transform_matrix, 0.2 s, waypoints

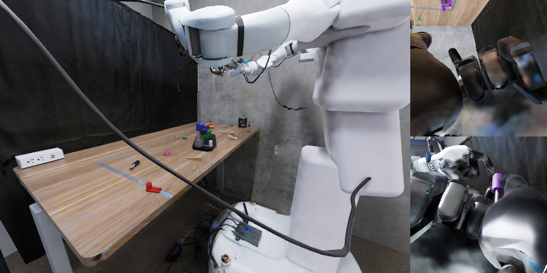R 492 -36 477, 87 22 45, 7 -94 32, 13, tips -19 -150 241, -19 -173 242, -5 -143 145, 21 -138 143, 37 -147 131. L 546 44 482, 3 -53 -85, 84 -45 31, 31, tips -43 146 231, -43 187 229, -20 155 132, 0 156 130, 15 166 116. Camera 20 779 294, 52 -82 -26, -84 -54 0
right matrix: -0.496 0.071 0.865 0.492 0.247 -0.944 0.219 -0.036 0.832 0.322 0.451 0.477; gripper: 0.013; thumb: -0.019 -0.150 0.241; index: -0.019 -0.173 0.242; middle: -0.005 -0.143 0.145; ring: 0.021 -0.138 0.143; little: 0.037 -0.147 0.131
left matrix: 0.545 0.838 0.034 0.546 0.722 -0.448 -0.527 0.044 -0.426 0.312 -0.849 0.482; gripper: 0.031; thumb: -0.043 0.146 0.231; index: -0.043 0.187 0.229; middle: -0.020 0.155 0.132; ring: 0.000 0.156 0.130; little: 0.015 0.166 0.116

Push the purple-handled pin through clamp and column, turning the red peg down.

right matrix: -0.606 -0.006 0.795 0.493 0.307 -0.924 0.227 -0.031 0.734 0.381 0.562 0.472; gripper: 0.000; middle: -0.005 -0.142 0.145
left matrix: 0.545 0.838 0.034 0.546 0.722 -0.449 -0.527 0.044 -0.426 0.312 -0.849 0.481; gripper: 0.034
